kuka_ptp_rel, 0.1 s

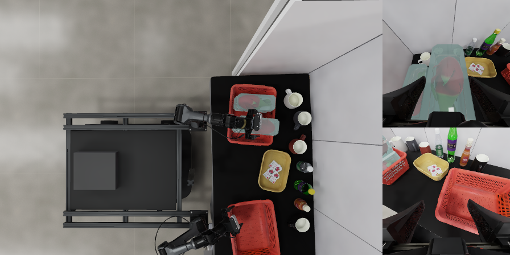R joints 22 40 -40 2 49 -2, 197 -217 206, 67 31 -67, 41 -91 -1, 98. L joints -11 63 -80 4 64 -3, 297 270 324, 73 -8 -67, -11 -99 0, 99. Camera -14 244 2011, -2 1 -100, 100 -1 -2

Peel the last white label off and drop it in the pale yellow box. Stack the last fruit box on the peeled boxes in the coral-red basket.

R: GRIP(99.8)
L: PTP_REL {A1 -0.39, A2 -1.41, A3 -0.36, A4 0.37, A5 0.77, A6 -0.28}
L: GRIP(99.7)
